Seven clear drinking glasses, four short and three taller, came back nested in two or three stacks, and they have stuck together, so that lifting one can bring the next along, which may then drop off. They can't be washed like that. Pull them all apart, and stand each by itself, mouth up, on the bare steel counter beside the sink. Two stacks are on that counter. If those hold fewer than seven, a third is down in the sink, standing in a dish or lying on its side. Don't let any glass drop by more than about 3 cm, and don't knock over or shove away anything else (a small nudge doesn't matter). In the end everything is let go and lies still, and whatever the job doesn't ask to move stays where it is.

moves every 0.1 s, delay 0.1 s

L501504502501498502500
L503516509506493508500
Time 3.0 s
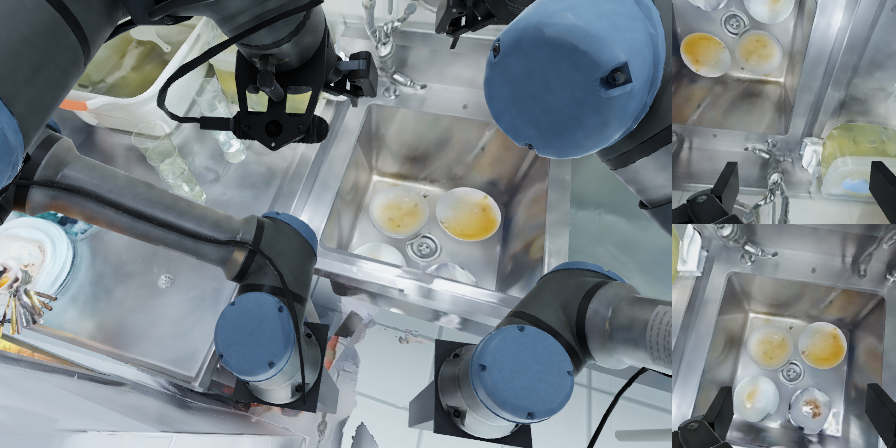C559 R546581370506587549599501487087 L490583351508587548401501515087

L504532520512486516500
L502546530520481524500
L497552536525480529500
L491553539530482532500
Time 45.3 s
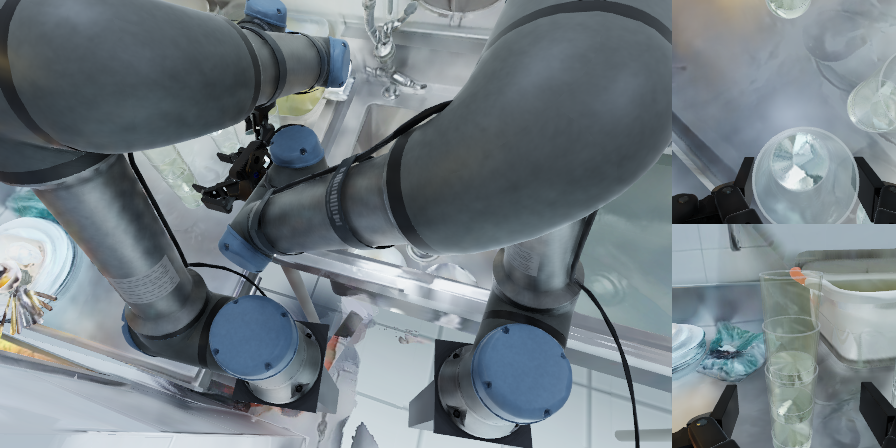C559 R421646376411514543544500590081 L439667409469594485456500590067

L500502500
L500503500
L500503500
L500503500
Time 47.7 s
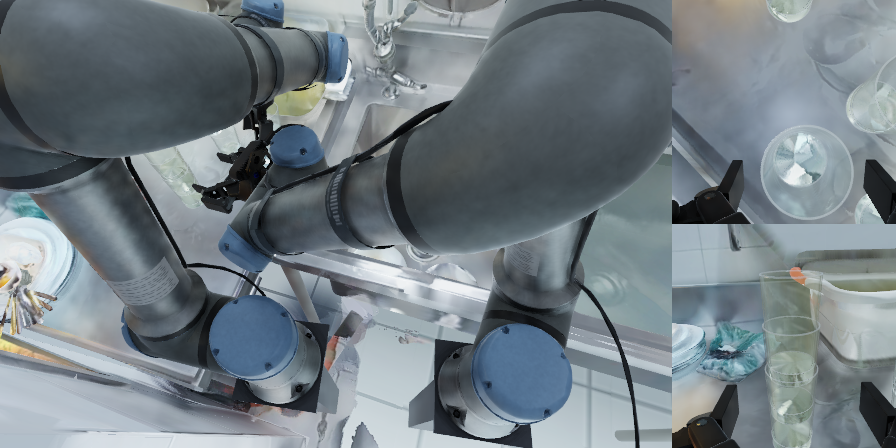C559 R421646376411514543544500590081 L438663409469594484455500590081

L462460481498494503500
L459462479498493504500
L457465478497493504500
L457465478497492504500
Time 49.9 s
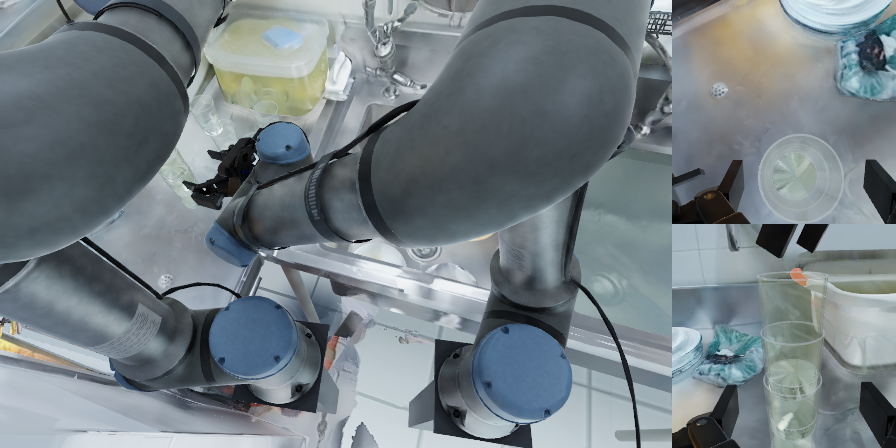C559 R415646379411514543544500590081 L395627386463587467434500575081

R485504506 L500507499
R486504506 L501507499
R485504506 L500507500
R485504506 L500507500
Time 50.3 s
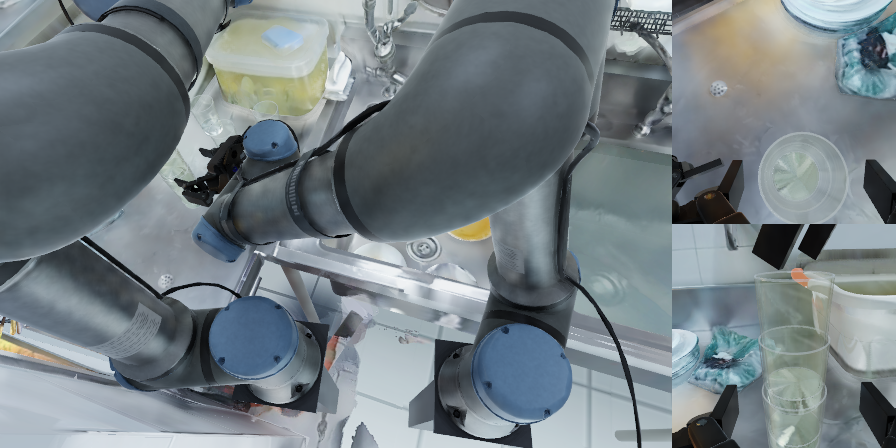C559 R409647381411514543544500590081 L396629386462587467434500575081

R485504506 L500507500
R486504507 L500507500
R486504507 L500507500
R486504507 L500507500
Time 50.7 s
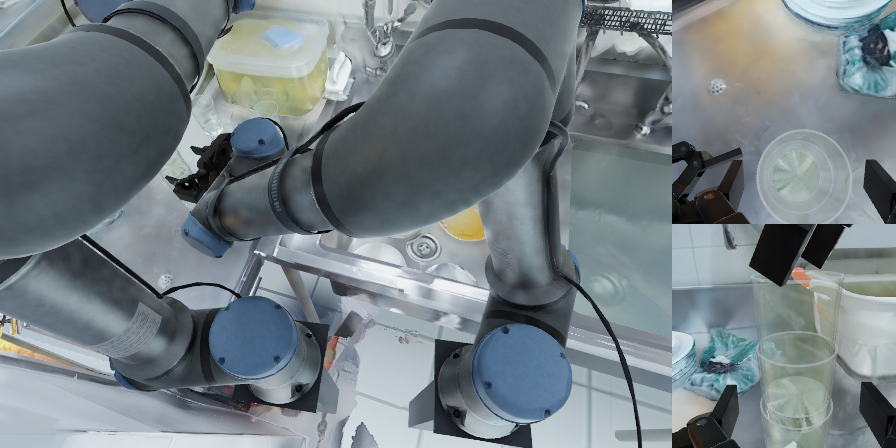C559 R404647383411514543544500590081 L396631386463587467434500575081

R486504506 L500506500
R486505506 L500506500
R485505506 L500505500
R486505506 L500505500
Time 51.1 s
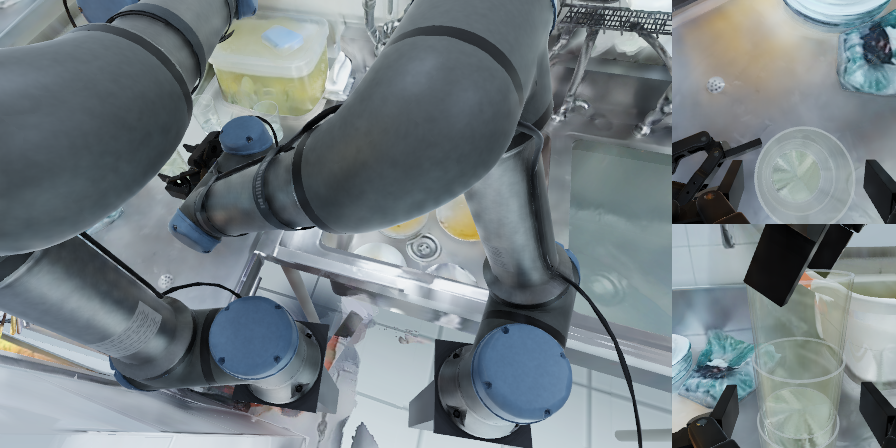C559 R398648386411514543544500590081 L396633386463587467434500575081

R487504506 L500505500
R489504505 L500505500
R490504504 L500504500
R495503502500500500460 L500503500500500500460
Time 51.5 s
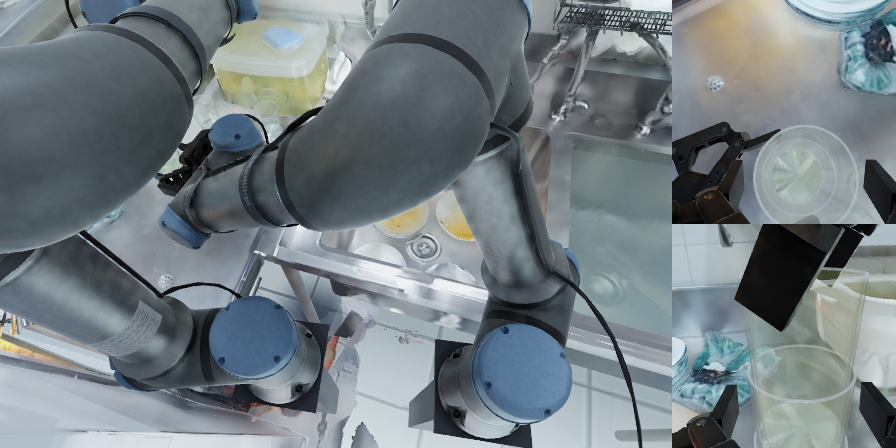C559 R394649388411514543544500590081 L396635386463587467434500575081

R498503501500500500460 L500502500500500500460
R500502500500500500460 L500501499499500500460
R500503499500500500460 L500500500499500500460
R500503499500500500460 L501500499499500500460
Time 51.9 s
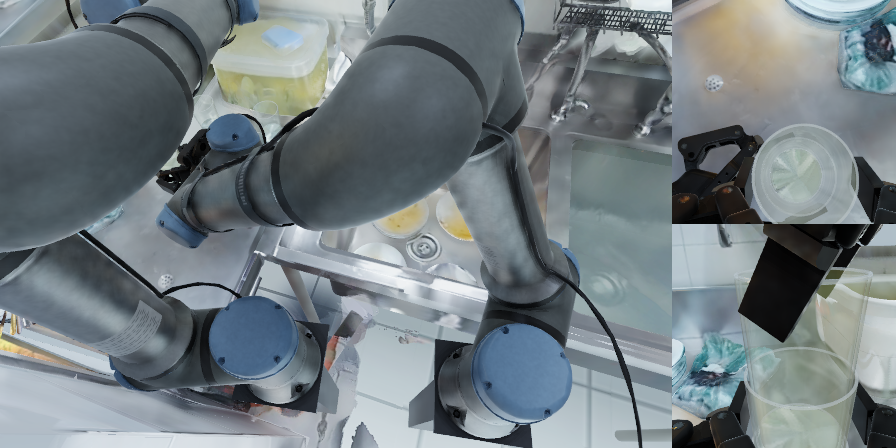C559 R393649389411514543544500590065 L396635386462587467434500575067

R500503500500500499460 L501500500500500500460
R500503500
R500503500
R500502499
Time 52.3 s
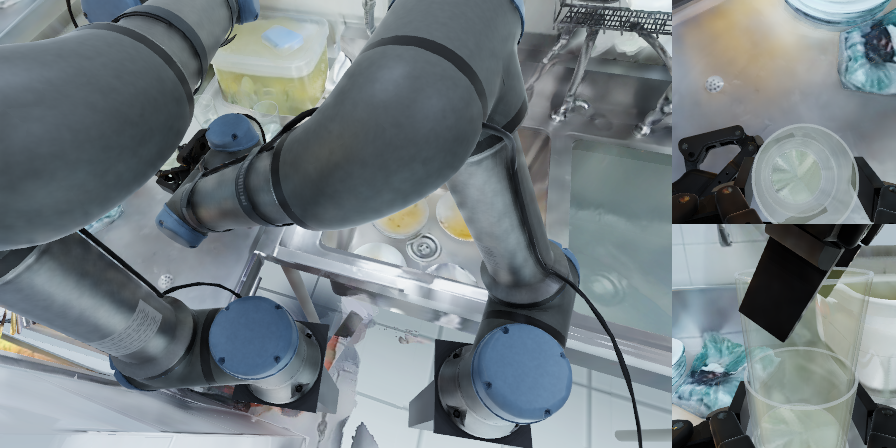C559 R393649389411514543544500590065 L396635386462586467434500575067

R500502499
R500502499 L501499499
R500502499 L501497499
R500502499 L501492499
R500502499 L500487500
R500502499 L500484500
R500502499 L500483500
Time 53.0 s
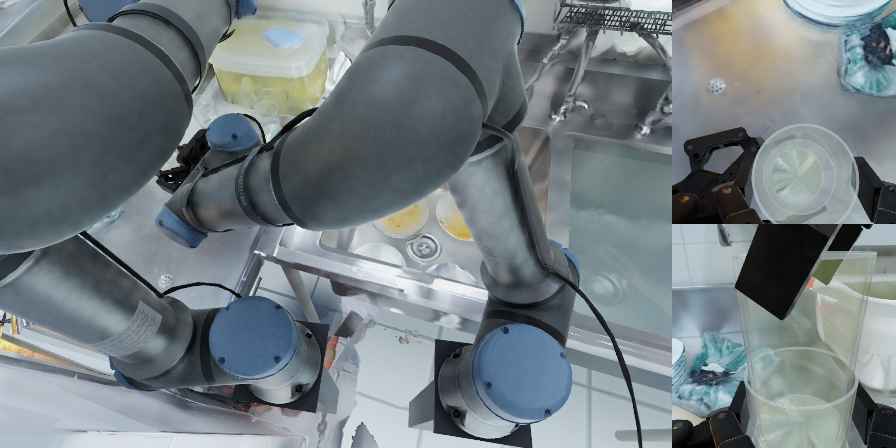C559 R393649389411514543544500590065 L396632386462586467434500575067

R500502499 L500483500
R500502499 L500483500
R500502500 L500484501
R500502499 L500484501
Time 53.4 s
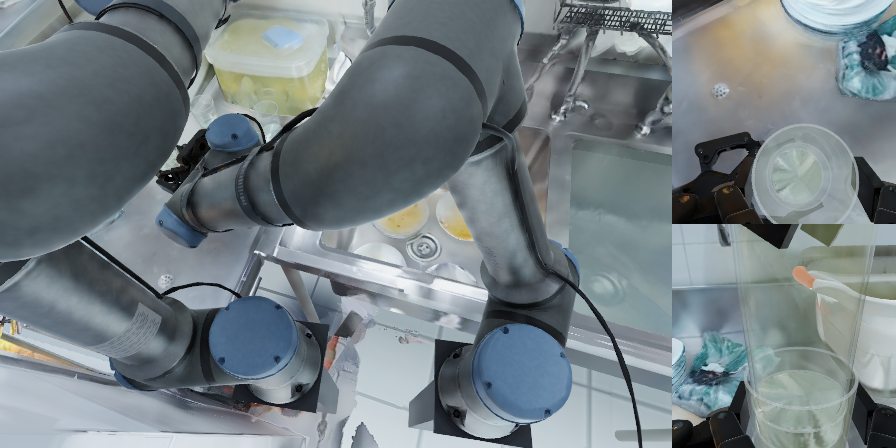C559 R393649389411514543544500590065 L396627386462586467434500575067

R500502500500500500516 L500484501
R500502499500500500516 L500483500
R500502500500500500516 L500483500
R501502500500500500513 L500483500
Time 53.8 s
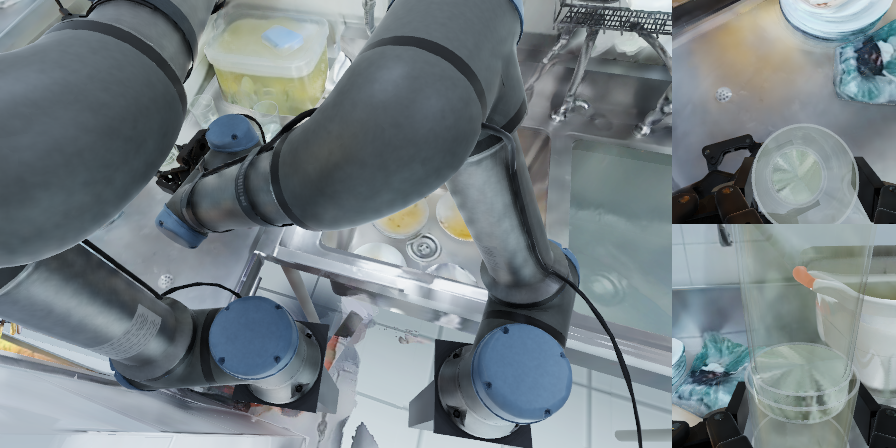C559 R393649388411514543544500590075 L396621386462586467434500575067

L500484501
L500483501
R510491495500498500500 L500477507
R520483489 L499470513
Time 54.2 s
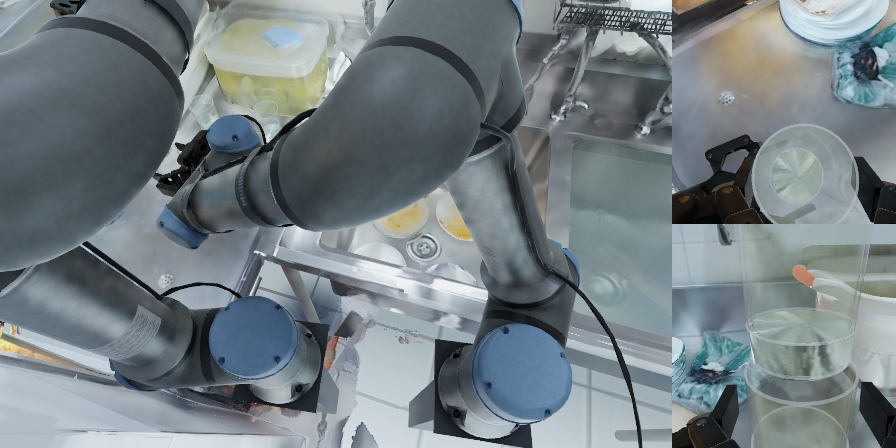C559 R394650388411514543543500590081 L396614386462586467434500575067

R531474484500496500500 L499467526
R533471483500495500500 L499470534
R533472484500495500500 L499473537
R530473485500496501500 L499476534
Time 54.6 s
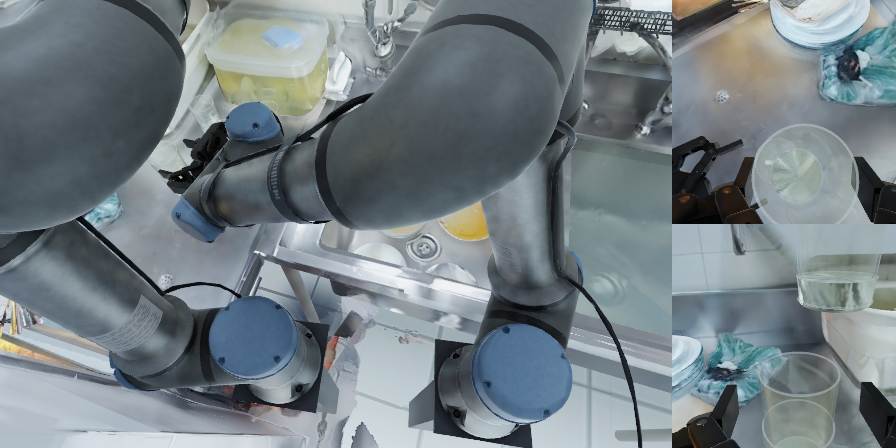C559 R406640382408515538538500593081 L395603397462587467434500575067

R518484491 L499486520
R508492497 L500494509
hold
hold
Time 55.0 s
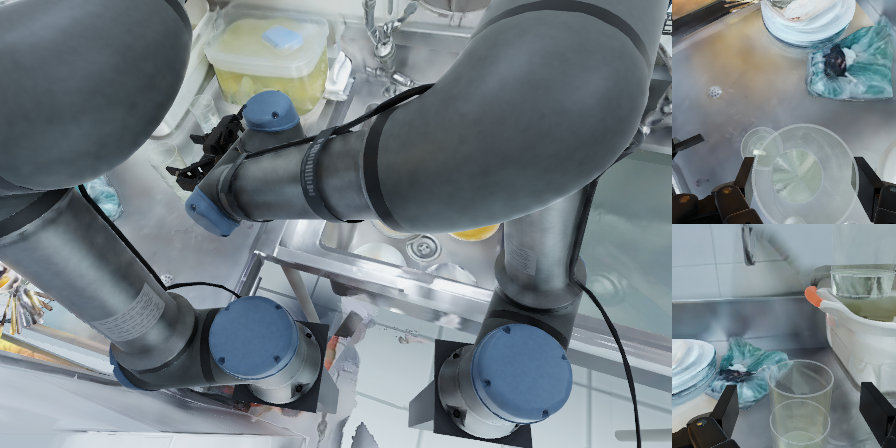C559 R410636380408514536536500593081 L395599402462587467434500575067

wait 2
R515514498500499500500
R549545491500497500500
R581569481500496499500
R578562478500497499500
R542531486
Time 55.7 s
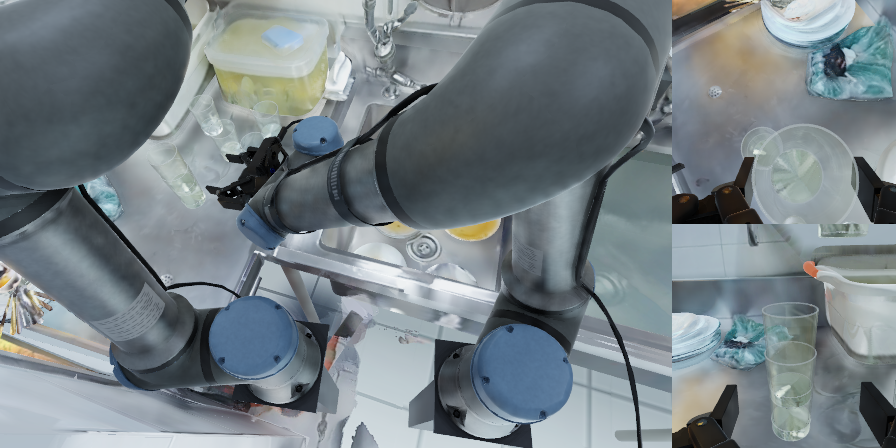C559 R433655375407514532533500594081 L395599402462587467434500575067

R512508496
hold
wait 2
L500509504
L499531513
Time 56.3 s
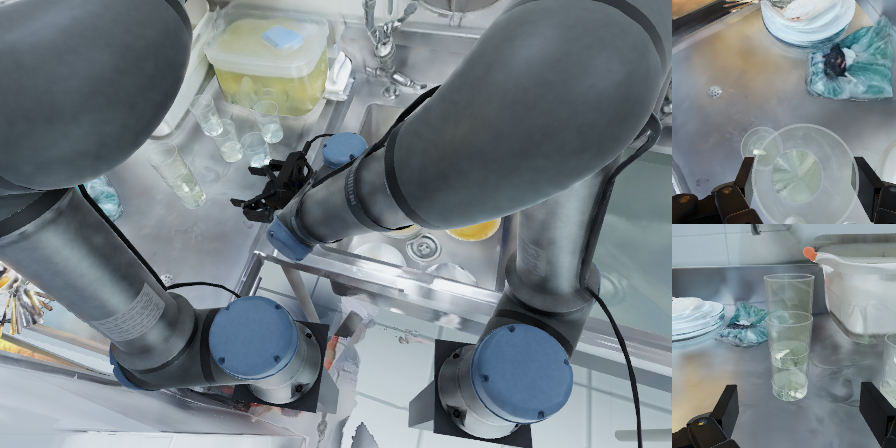C559 R435657374406514532533500595081 L395599402462587467434500575067

L499561523
L499588527
L499603525
L500608517
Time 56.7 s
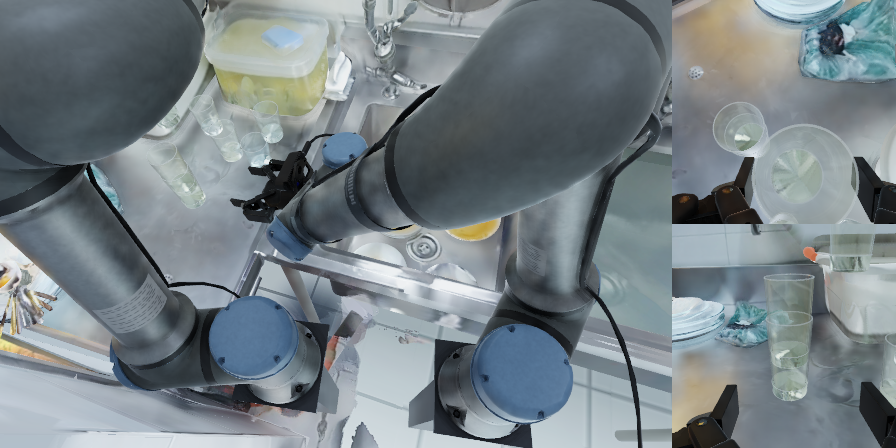C559 R435657374406514532533500595081 L395622410462587467434500575067

L500600509
L500582501
L500553499
L500523498
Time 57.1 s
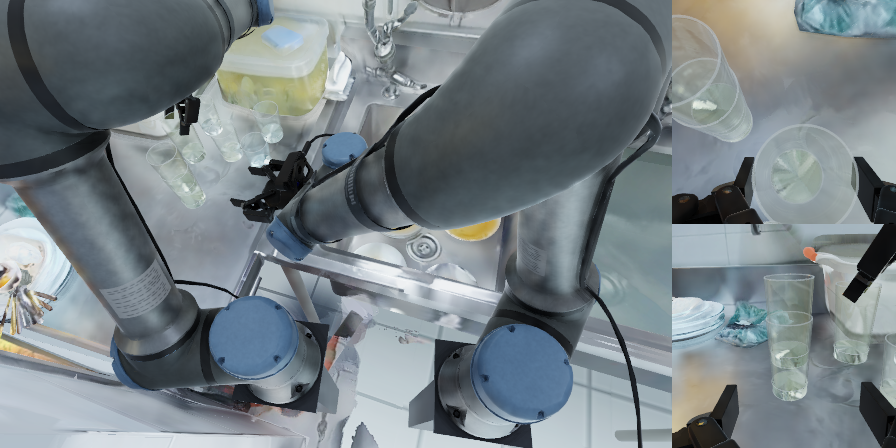C559 R435657374406514532533500595081 L395658414462587467434500575067

L500506499
hold
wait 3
L500505500
L500511500
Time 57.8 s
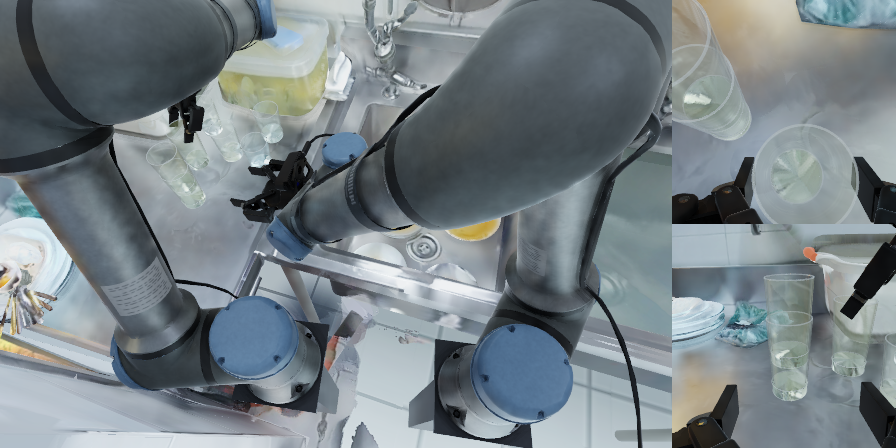C559 R435657374406514532533500595081 L395660413462587467434500575067

L500512500
L500509500
L500504500500500500514
L500502500500500500514
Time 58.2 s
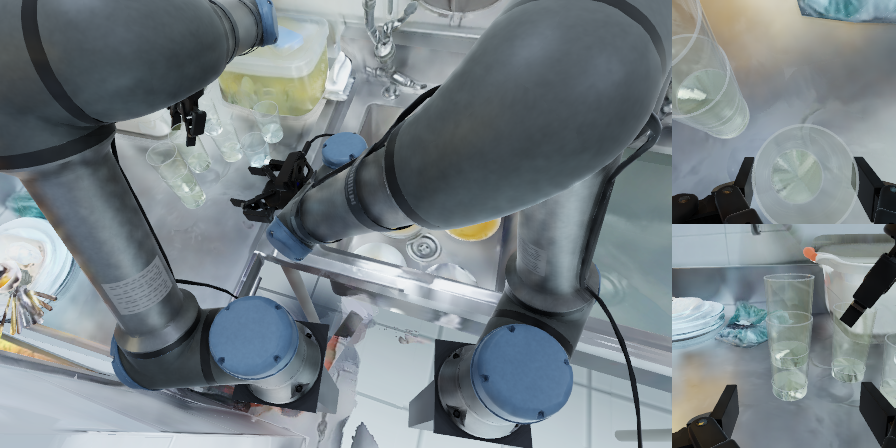C559 R435657374406514532533500595081 L395663413462587467434500575067

L500501499500500500514
L500500500500500500510
hold
hold
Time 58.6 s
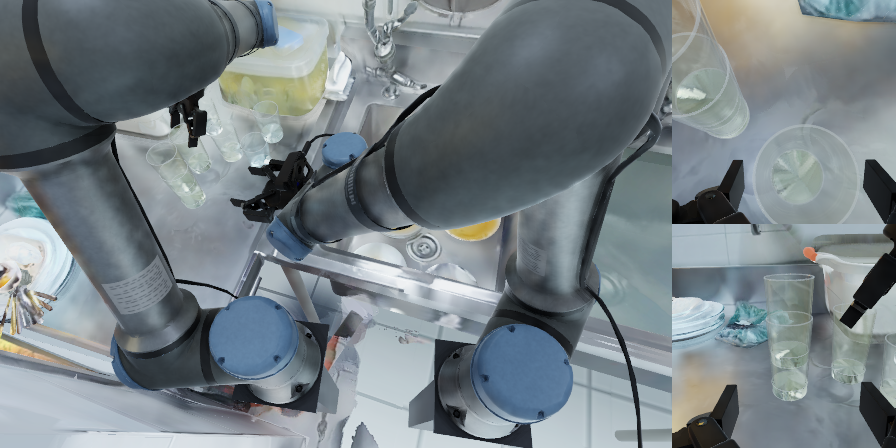C559 R435657374406514532533500595081 L395663413462587467434500575081

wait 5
L500485500
L500470499
L500454492
L500449484
L501452470
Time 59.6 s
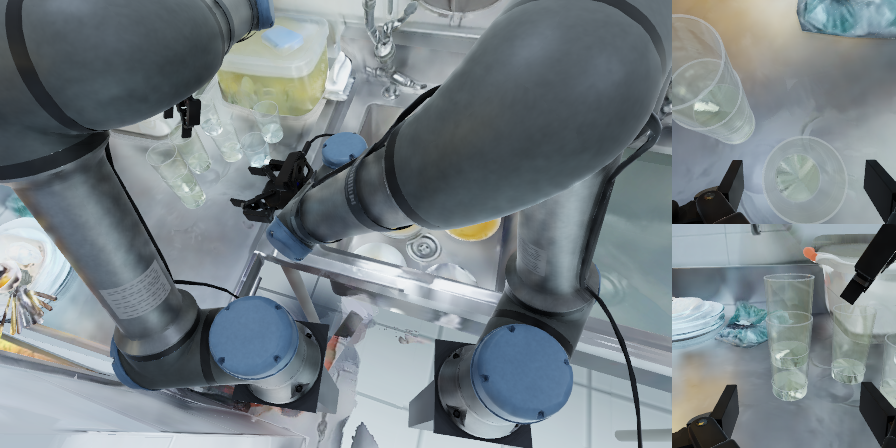C559 R435657374406514532533500595081 L395650411462587467434500575082

L501458460
L501464452
L501465452
L500470457
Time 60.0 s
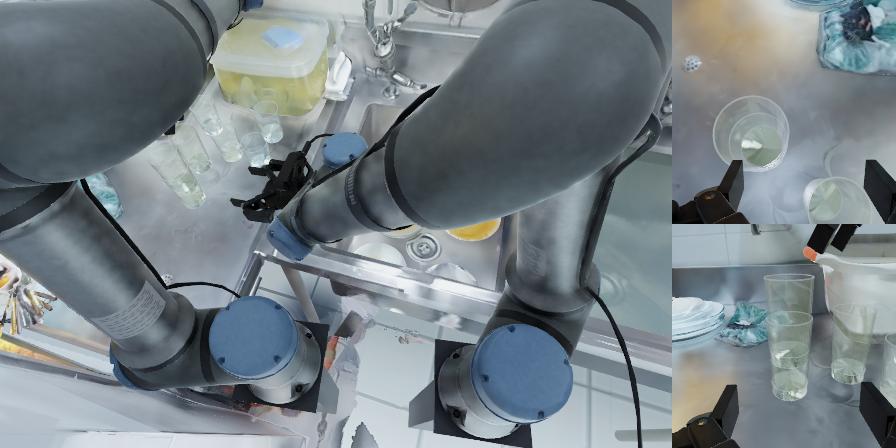C559 R435657374406514532533500595081 L396637398462587467434500575082

L500474462
L500485478
L500494490
hold
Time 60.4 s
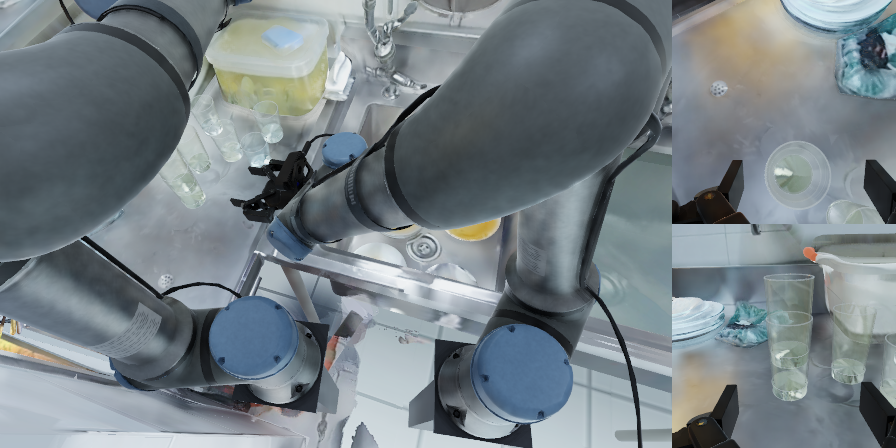C559 R435657374406514532533500595081 L396628386462587467434500575082

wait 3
R483502507500502500500
R446507519500507500500
R413513525500511500500
R419513519500510500500
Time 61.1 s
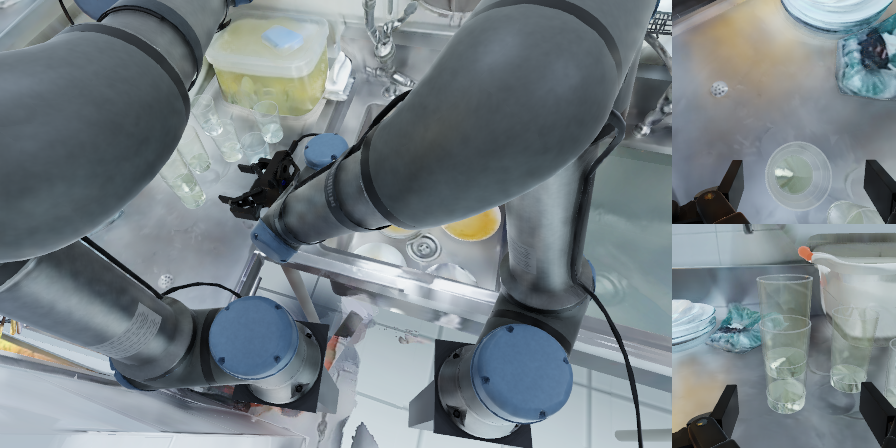C559 R419659379409514539539500592081 L396628386462587467434500575082

R457508508500505500500
R489502501
hold
hold
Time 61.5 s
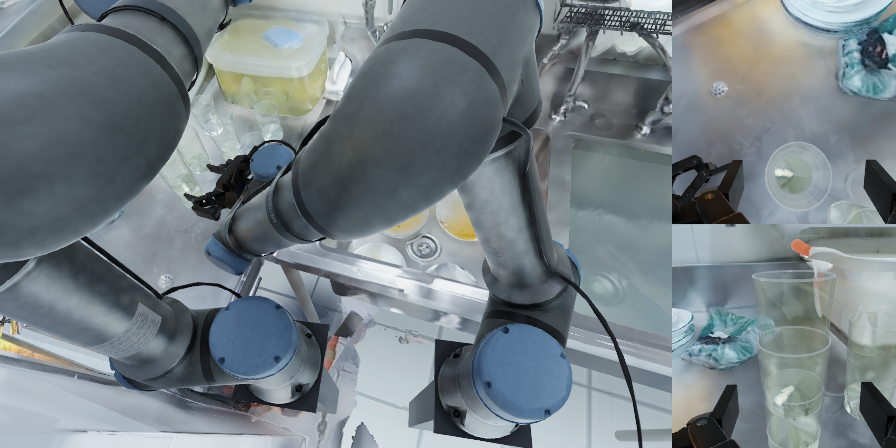C559 R409661381411514543543500590081 L396629386462587467434500575082

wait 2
R495500501 L500505500
R491501503 L500511500
R488503505 L500515500
R489504506 L500516500
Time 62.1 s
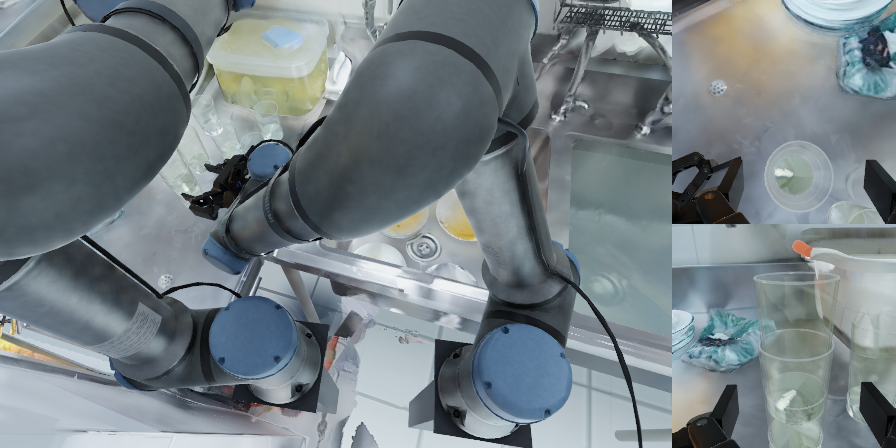C559 R406661382411514543543500590081 L396632386462587467434500575082

R488504506 L500516500
R488503506 L500516500
R488504505 L500515500
R489504505 L500515500
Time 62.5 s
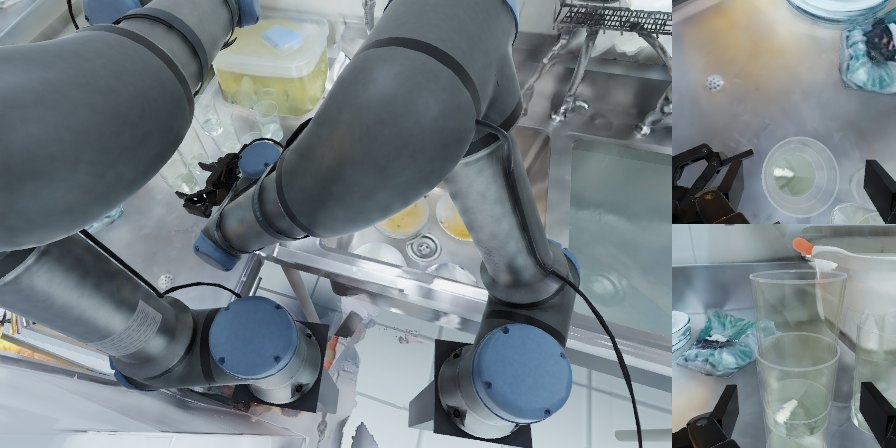C559 R402662384411514543543500590081 L396637386462587467434500575082

R489504505 L500515500
R489503506 L500516500
R489503506 L500516500
R489503506 L500516500
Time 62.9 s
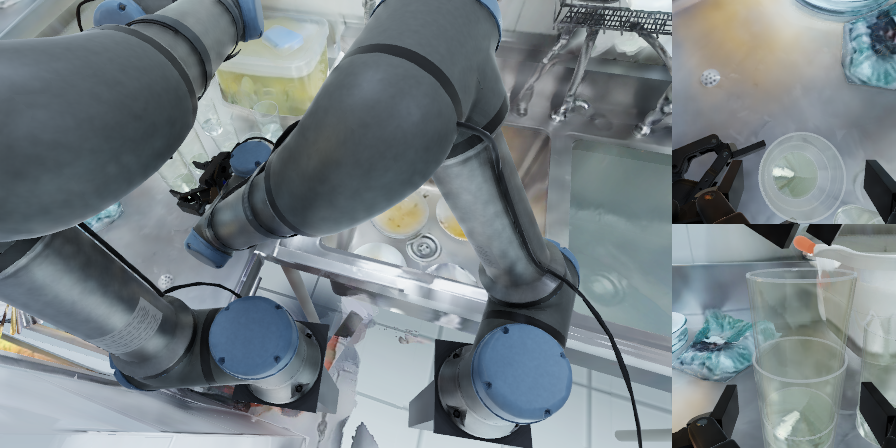C559 R398662386411514543543500590081 L396642386462587467434500575082

R490504505 L500515500
R490503505 L500514500
R492503504 L500512500
R493503504 L500510500
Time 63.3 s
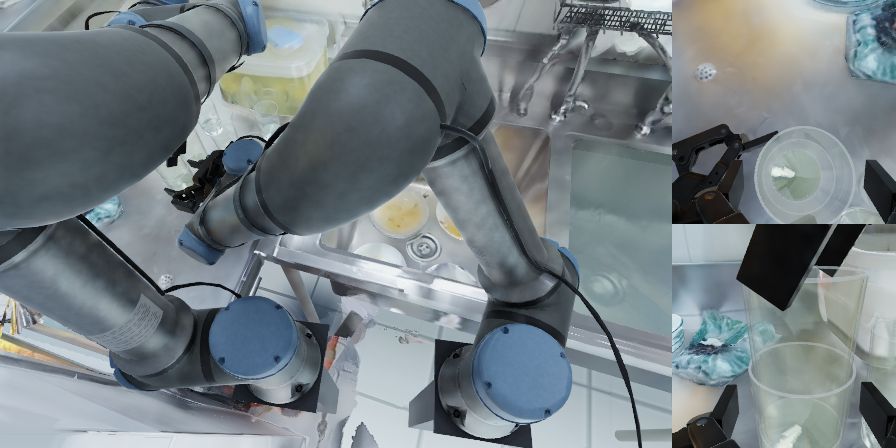C559 R394663388411514543543500590081 L396648386462587467434500575082

R496503502500501500460 L500506500500500500460
R498502501500501500460 L500502500500500500460
R500501500500500500460 L500500500500500500460
R500501500500499500460 L501500500500500500460
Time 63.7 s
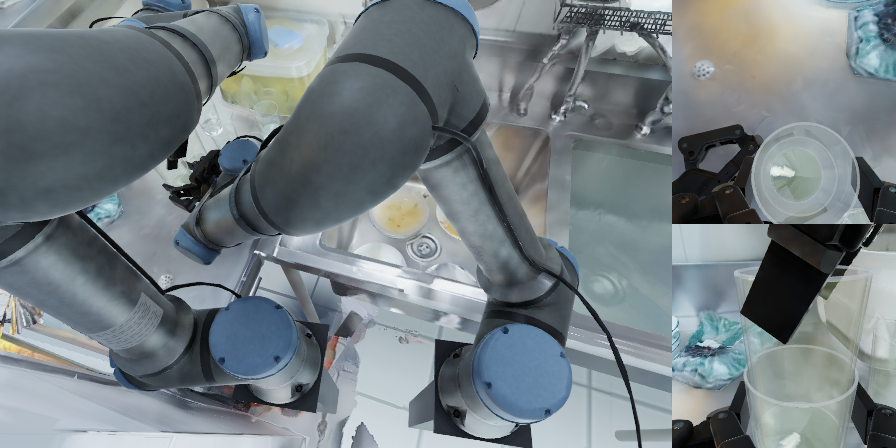C559 R393663388411514544544500590065 L396650386462587467434500575067

R500501500500499500460 L501500500500500500460
R500501500500500500460 L500500500500500500460
hold
hold
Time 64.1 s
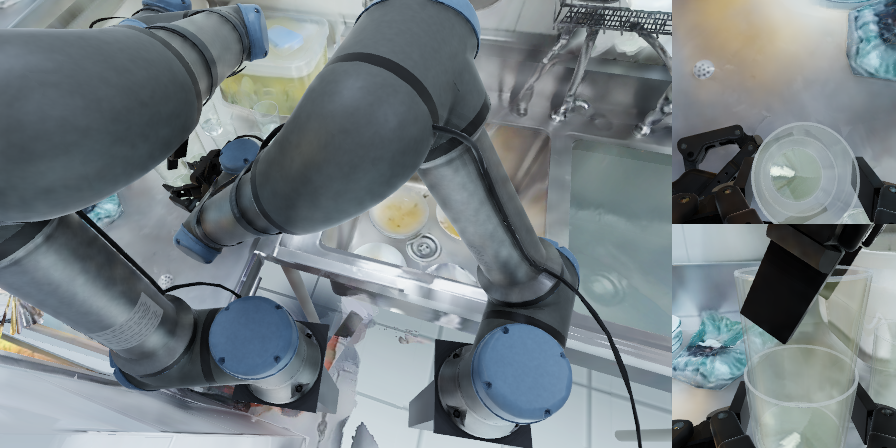C559 R393663388411514543543500590065 L396650386462587467434500575067

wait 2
L501498500
L501497500
L500491500
L500486500
R501502500 L500482500
L500484500
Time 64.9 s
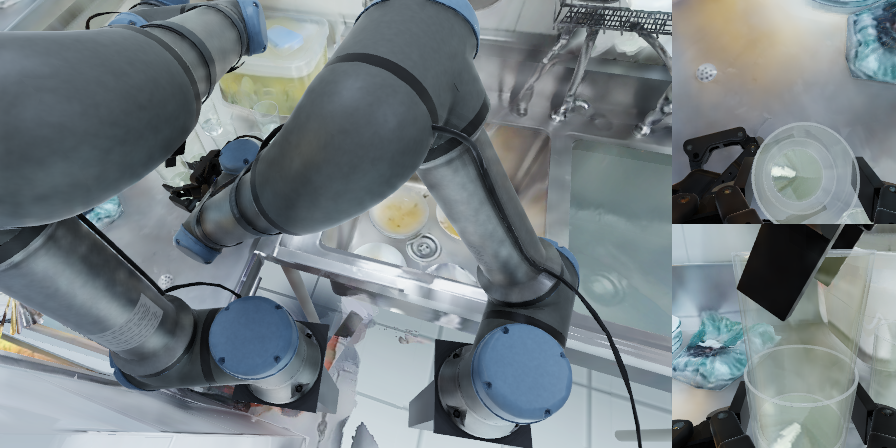C559 R393663388411514543543500590065 L396646385462586467434500575067

L500484501
L500484501
L500483501
L500483501
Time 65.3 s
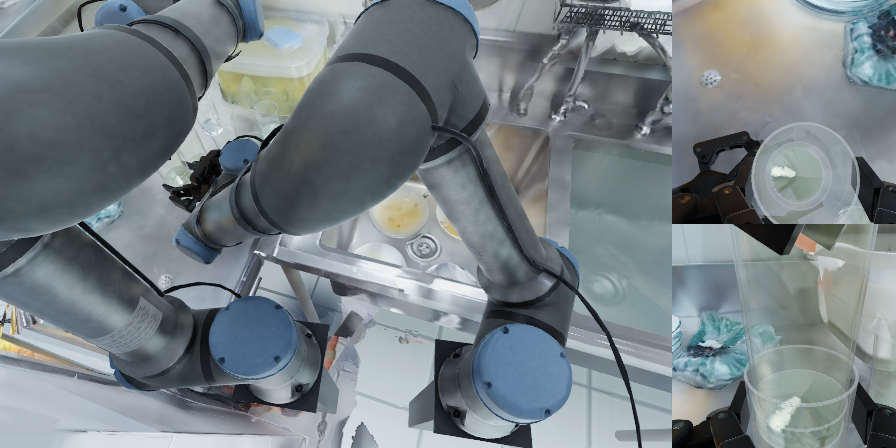C559 R393663388411514543543500590065 L396641386462586467434500575067

R500501500500500500516 L500483501
R500501500500500500516 L500484501
R501501500500500500516 L500484500
R501501500499500499514 L500484500
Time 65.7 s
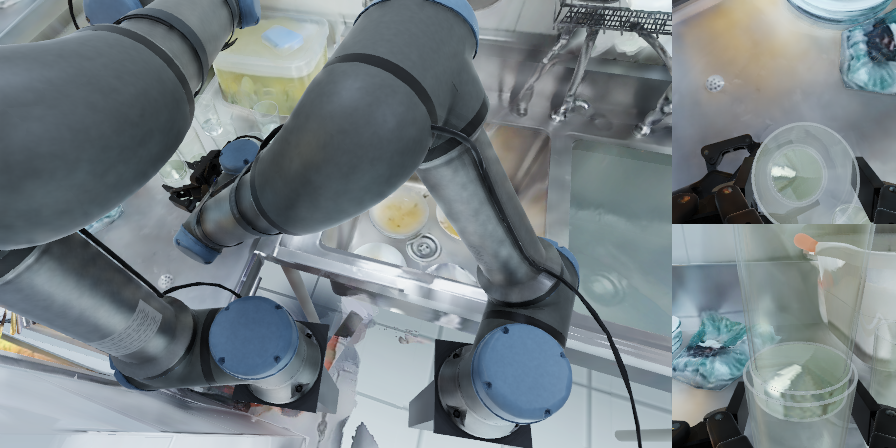C559 R393663388411514543543500590074 L396636386462586467434500575067

L500483501
L500483501
R511488495 L500473501
R523479489 L500463500
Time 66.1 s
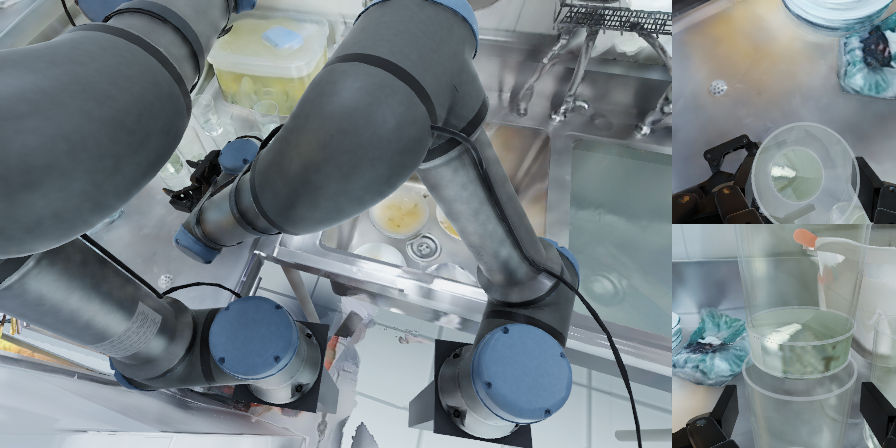C559 R394663388411515543543500590082 L396629386462586467434500575067

R535471483 L500451501
R537470482 L500448500
R539468481 L503445502
R539468481 L507446503
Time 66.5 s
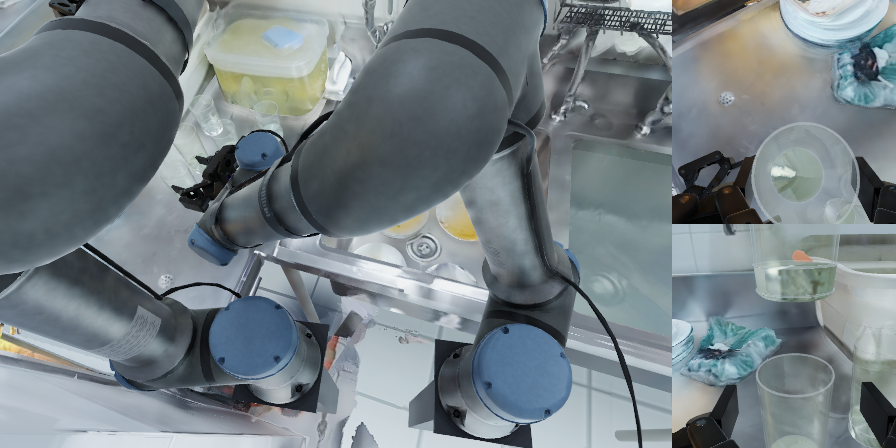C559 R406654382411514543543500590082 L396613386462586467434500575067

R540468481 L520453509
R540468481 L531461513
R540468481 L539467517
R539468480 L540467517
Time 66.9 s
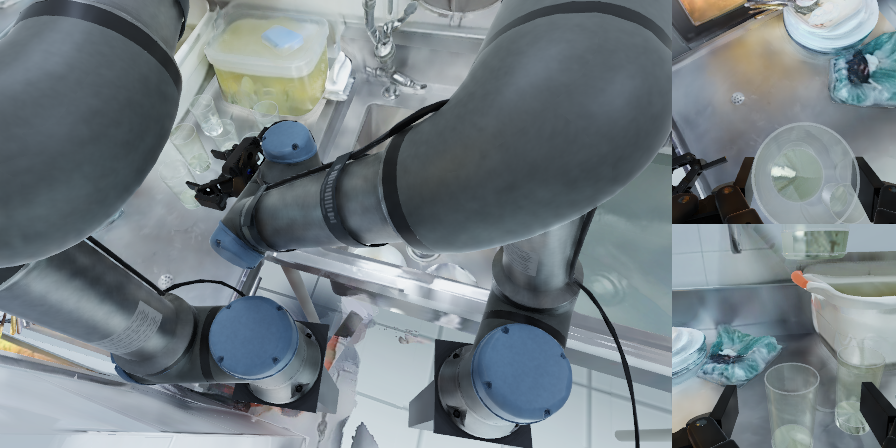C559 R420642375411514543543500590082 L404597389462587467434500575067

R536471482 L538470516
R534473483 L535473515
R520484490 L521484509
R509493496 L509493504
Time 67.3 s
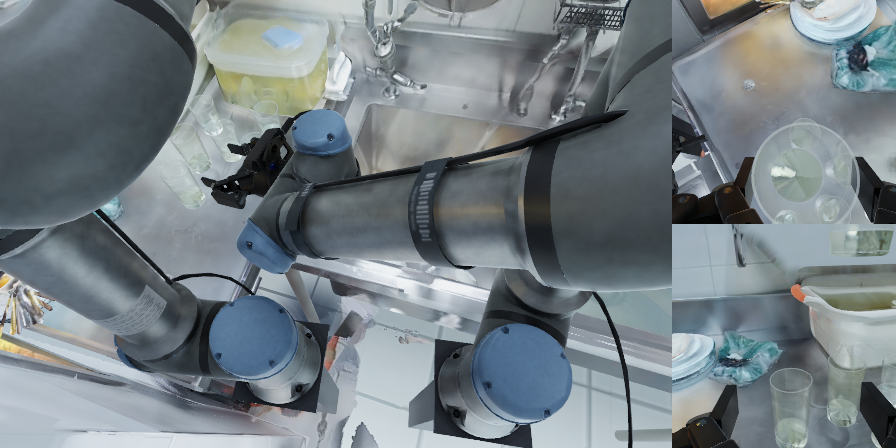C559 R433632369411514543543500590082 L417586394462587467434500575067

hold
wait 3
L500506503
L501522508
L502546515
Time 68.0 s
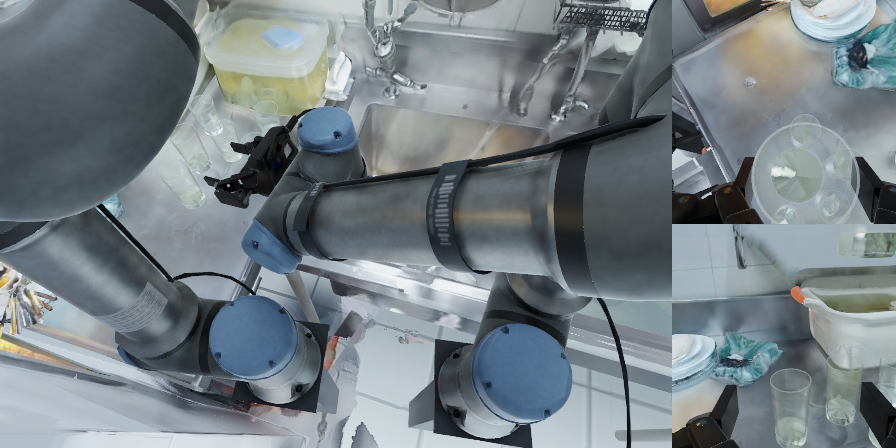C559 R434631369411515543543500590082 L418588396462587467434500575067

L502569518
L502586517
L501597511
L500601502
